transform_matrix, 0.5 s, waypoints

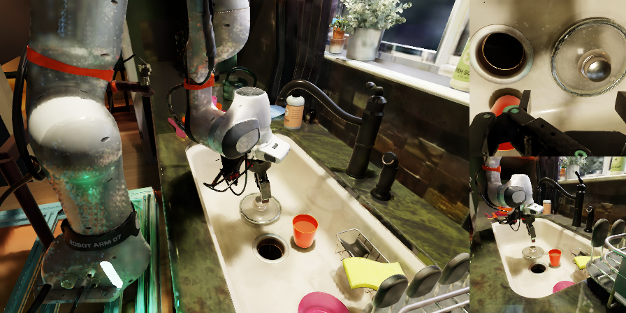R 393 182 -74, 17 9 -98, 6 99 11, 88. Camera 163 -428 454, 19 83 -52, 97 -23 0
matrix: -0.984 0.064 0.168 0.393 0.081 0.992 0.095 0.182 -0.161 0.107 -0.981 -0.074; gripper: 0.088

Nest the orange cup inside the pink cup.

matrix: -0.960 0.097 0.262 0.491 0.093 0.995 -0.028 0.085 -0.263 -0.002 -0.965 -0.108; gripper: 0.089
